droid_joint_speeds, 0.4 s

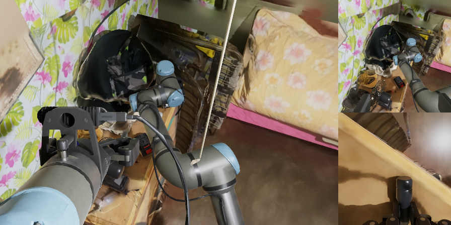R joints -60 -150 -45 -72 91 92, 812 87 16, 4 3 -100, -88 -47 -4, 16. L joints -123 -78 -31 -126 119 -34, 217 79 814, 70 13 -70, 18 -98 0, 87. Camera -9 -90 1313, 51 9 -85, 18 -98 0

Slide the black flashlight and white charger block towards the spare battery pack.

[0.05, 0.10, -0.20, 0.10, -0.05, 0.77, 1.00, 0.00, 0.00, 0.00, 0.00, 0.00, 0.00, 0.00]
